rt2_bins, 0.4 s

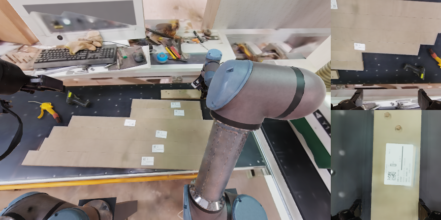R 659 -307 13, 0 0 -100, -100 1 0, 87. L 377 328 420, 47 -2 -88, 4 100 0, 88. Camera 74 -8 762, 52 -5 -85, -6 -100 2

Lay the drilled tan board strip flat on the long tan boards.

0 127 144 128 128 128 128 2 128 128 128 128 128 128 0
